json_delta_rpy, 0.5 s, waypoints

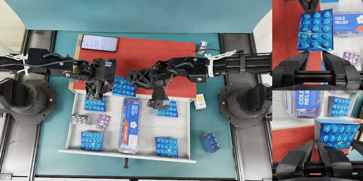R 49 4 137, -3 55 -84, -6 83 55, 0. L 43 103 150, -1 -50 -87, -100 7 -3, 28. Camera -163 5 806, 28 0 -96, 2 -100 1

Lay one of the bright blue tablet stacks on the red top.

{"right": {"position": {"x": 44.6, "y": 69.7, "z": 11.1}, "rotation": {"roll": 2.4, "pitch": 0.3, "yaw": 0.1}, "grip": 0.01}, "left": {"position": {"x": 46.8, "y": 59.9, "z": -3.5}, "rotation": {"roll": -0.1, "pitch": 0.3, "yaw": -0.1}, "grip": 0.42}}
